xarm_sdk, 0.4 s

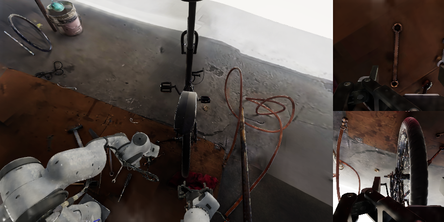R 418 -153 394, 59 18 -79, -40 91 -9, 89. L 458 172 163, 2 2 -100, 51 86 3, 89. Camera 280 -76 1227, 44 25 -86, 49 -87 0
right.set_servo_cartesian([418.2, -152.8, 394.5, -173.3, 37.8, -152.4])
right.set_gripper_position(850)
left.set_servo_cartesian([458.1, 172.3, 163.4, 178.5, 0.5, 149.2])
left.set_gripper_position(850)

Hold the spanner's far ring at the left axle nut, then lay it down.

right.set_servo_cartesian([418.3, -152.6, 394.6, -173.3, 37.8, -152.3])
right.set_gripper_position(847)
left.set_servo_cartesian([455.5, 170.5, 162.4, 180.1, -0.2, 148.7])
left.set_gripper_position(847)
